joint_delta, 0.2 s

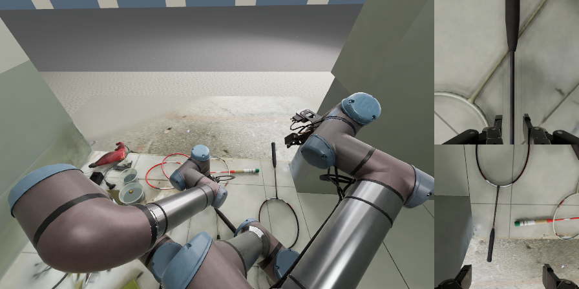R joints 46 -126 110 -94 -70 -40, 376 -256 418, 47 2 -88, 0 100 2, 88. L joints 57 -99 139 -130 -90 -74, 354 133 68, 1 0 -100, -68 74 0, 28. Camera -123 56 913, 70 2 -72, 5 -100 2

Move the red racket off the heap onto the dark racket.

L500525513463500501501
